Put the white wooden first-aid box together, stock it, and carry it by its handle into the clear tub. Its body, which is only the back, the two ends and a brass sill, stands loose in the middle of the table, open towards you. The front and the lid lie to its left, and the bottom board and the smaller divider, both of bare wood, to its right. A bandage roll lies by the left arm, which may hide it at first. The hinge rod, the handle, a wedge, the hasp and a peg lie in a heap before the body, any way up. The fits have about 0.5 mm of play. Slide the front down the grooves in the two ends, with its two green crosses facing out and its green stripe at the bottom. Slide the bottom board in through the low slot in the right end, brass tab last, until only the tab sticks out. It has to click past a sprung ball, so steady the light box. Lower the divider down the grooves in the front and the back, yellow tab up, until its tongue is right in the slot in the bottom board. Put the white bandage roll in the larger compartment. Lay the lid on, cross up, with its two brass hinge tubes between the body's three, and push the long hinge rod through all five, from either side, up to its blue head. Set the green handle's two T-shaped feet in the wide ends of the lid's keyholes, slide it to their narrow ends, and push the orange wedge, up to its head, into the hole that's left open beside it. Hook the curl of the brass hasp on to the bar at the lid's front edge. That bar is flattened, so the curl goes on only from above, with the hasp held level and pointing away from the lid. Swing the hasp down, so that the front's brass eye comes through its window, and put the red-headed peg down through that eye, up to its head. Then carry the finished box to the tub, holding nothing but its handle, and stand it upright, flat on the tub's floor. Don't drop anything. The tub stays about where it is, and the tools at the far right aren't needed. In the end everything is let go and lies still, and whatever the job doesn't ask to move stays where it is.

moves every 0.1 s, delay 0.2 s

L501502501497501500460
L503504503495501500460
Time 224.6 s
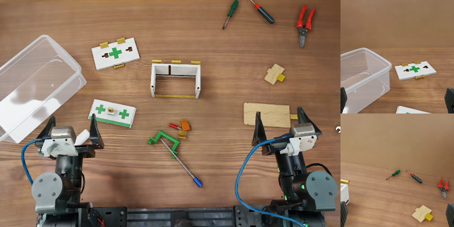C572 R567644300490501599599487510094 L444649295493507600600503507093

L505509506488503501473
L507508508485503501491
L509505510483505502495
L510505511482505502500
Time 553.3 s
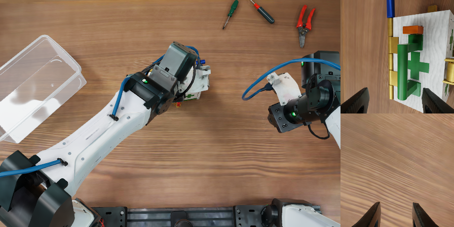C572 R572664300493599515592501540029 L506657328515579560515558420050

L500497501
L500498501
hold
hold
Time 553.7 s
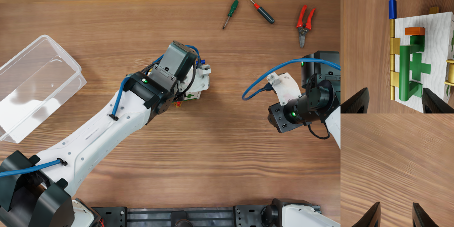C572 R572664300493599515592501540029 L507657328515578560515559420050

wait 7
L500501501
L501504502
L502512504
L503521506
L502530506
L500540504495501503500
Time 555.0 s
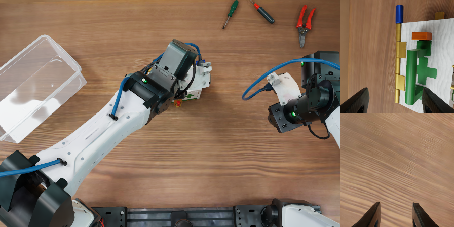C572 R572664300493599515592501540029 L508655331517575564517562423050

L499539501495501503500
L497538498494501504500
L496535494494501504500
L496532493494501504500
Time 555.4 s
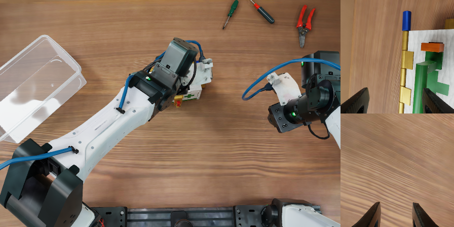C572 R572664300493599515592501540029 L510659335518574565518563424050

L495528492494501504500
L495526492494501504500
L495526492494501504500
L495526492494501505500
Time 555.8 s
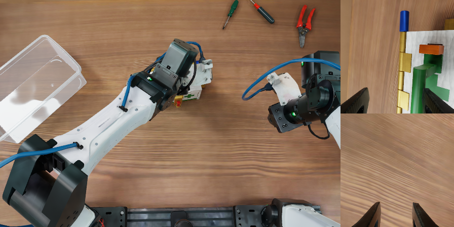C572 R572664300493599515592501540029 L510661335519574565518562424050

L495526492494501505500
L495524492495500504500
L496513494497500502500
L499503498
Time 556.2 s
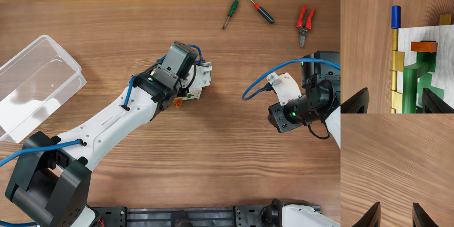C572 R572664300493599515592501540029 L509666334517577562516560421050

L500499500500500500460
L500498500500500500460
L501498500500500500471
L500498500500500500488
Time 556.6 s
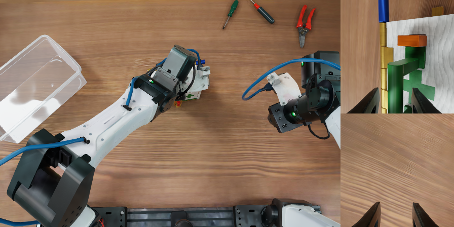C572 R572664300493599515592501540029 L508667333516578561515559421013

L500498500500500500489
L500499500500500500489
L501498500500500500489
L501497500
L501496501
L499490500
L497484500
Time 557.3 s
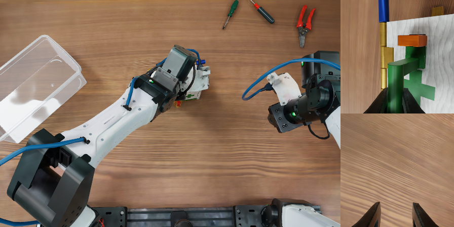C572 R572664300493599515592501540030 L508667333516578561515559421012

L491469500501498499490
L485454501502497499490
L478438502505496498490
L474424507509495497490
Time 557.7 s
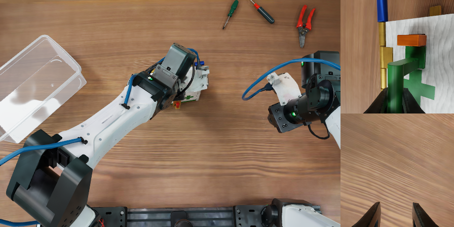C572 R572664300493599515592501540030 L506667330514583554514553416012

L485427514513496495490
L487416518516496493490
L495424518517498492490
L486418514516496493490
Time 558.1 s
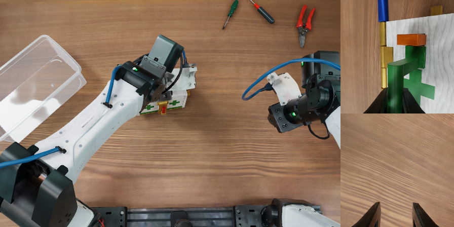C572 R572664300493599515592501540030 L497660328508587549515548414012

L491429513515497493490
L482424511515496494490
L474419510516495494490
L479426510516496494490
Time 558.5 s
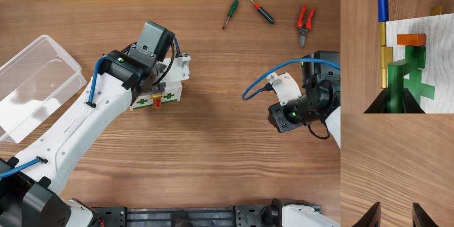C572 R572664300493599515592501540030 L492651329507586550519548414012

L475430511517495494490
L472437509516495495490
L469443505514495496490
L464446505515494496490
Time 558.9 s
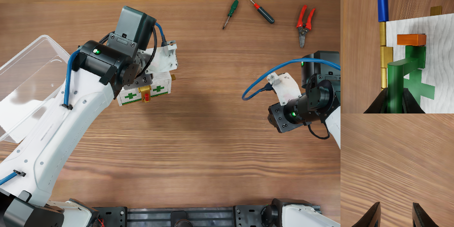C572 R572664300493599515592501540030 L482643329505586551524549416012

L463448505516494496490
L464453503515495497490
L462460500513495498490
L461468498511495499490
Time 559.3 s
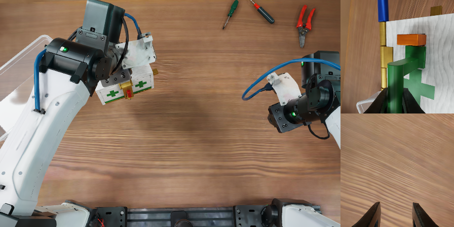C572 R572664300493599515592501540030 L469637330501584554532552420012

L463473497509496499490
L462474497509496499490
L462472497510496499490
L465471497510496500490
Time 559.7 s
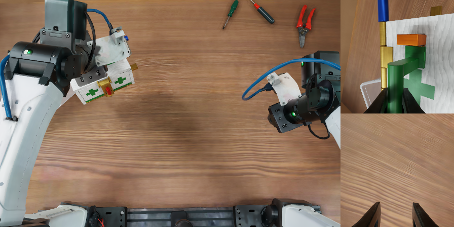C572 R572664300493599515592501540030 L455636329497584554538551423012

L464471497511496500490
L463472497511496500490
L465472497510497501490
L464471498511497501490
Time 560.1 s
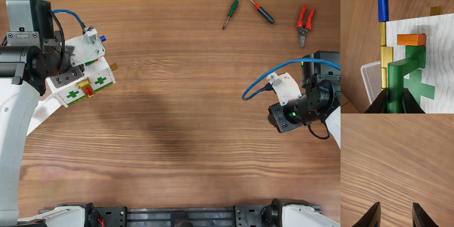C572 R572664300493599515592501540030 L441636328493584554544551426012

L464471499511497501490
L466471500511497501490
L465470501511497502490
L464470503511497503490
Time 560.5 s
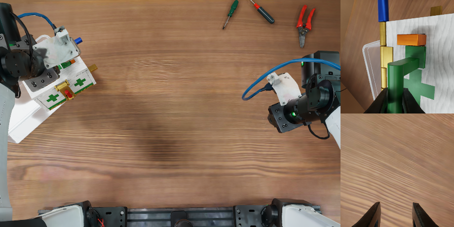C572 R572664300493599515592501540030 L427636325489584553550551430012

L465470505510497503490
L463470507510497503490
L461468509511497503490
L462466509512497504490
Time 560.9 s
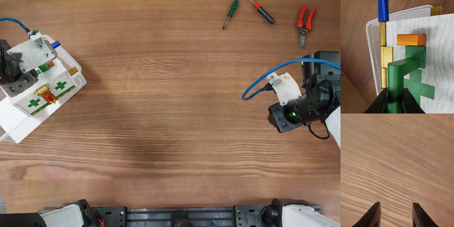C572 R572664300493599515592501540030 L415637323485585551555550433012

L461465508512497504490
L463465509511497505490
L466465510511498505490
L477465510511500505490
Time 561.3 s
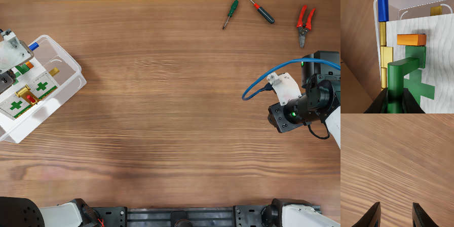C572 R572664300493599515592501540030 L401638322482585550560550438012

L482468510511500504490
L484470511511500504490
L483471511511500505490
L485470511511500505490
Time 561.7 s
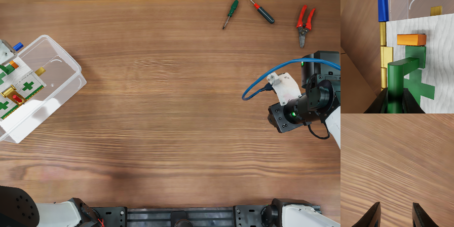C572 R572664300493599515592501540030 L394638321481585549562549439012

L489470512511501506490
L493471513512502506490
L494473513512502506490
L496477511510502505490
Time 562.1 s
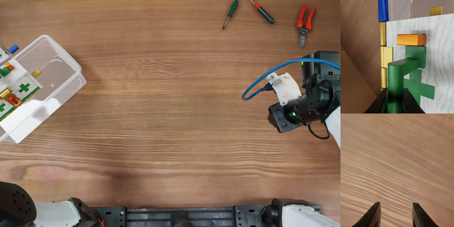C572 R572664300493599515592501540030 L391639321479585549563550441012

L498483507508501503490
L499486506508501503490
L499484506508501503490
L499481506508501503490
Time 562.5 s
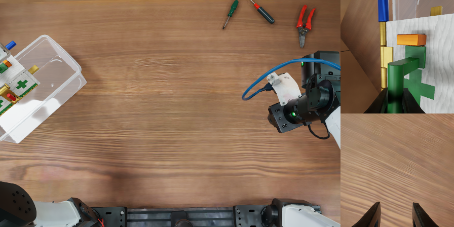C572 R572664300493599515592501540030 L390640322478583551562552441012

L499477507509501503490
L499477507509501504490
L499477507509501504490
L499477507508502504490
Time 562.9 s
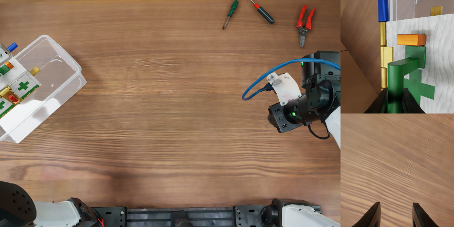C572 R572664300493599515592501540030 L390641322479583551562552441012

L500478505507501503490
L501480503506501502490
L500480502506501503490
L499482502505500503490
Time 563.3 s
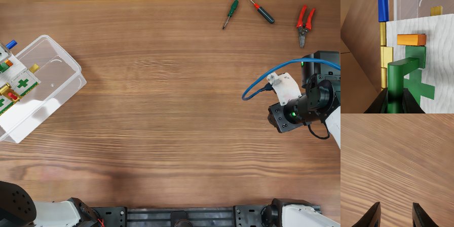C572 R572664300493599515592501540030 L390639323479582553562554442012

L499488501503500502490
L499495501
L498497502
L498497502
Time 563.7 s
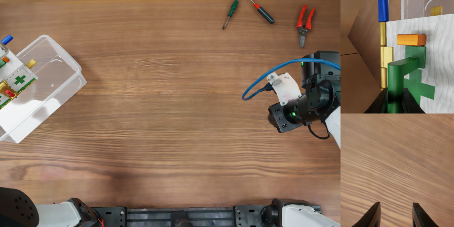C572 R572664300493599515592501540030 L390636324477579557560557444012

L498498501
hold
L500504500
L500504500
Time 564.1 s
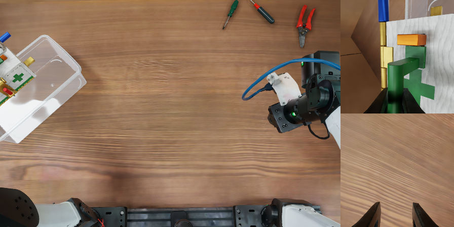C572 R572664300493599515592501540030 L390634324476578558560559445012

L500504500
L500503500
L500503500
L500503501
L500503501
L500503501
L499505501
L499507501
L499514501
L499520501
L501532499
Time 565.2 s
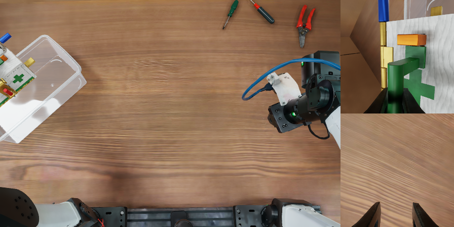C572 R572664300493599515592501540030 L390634324476578558560559445012

L504543494496500496490
L505547493495500496490
L504545494496500497490
L503545495497500498490
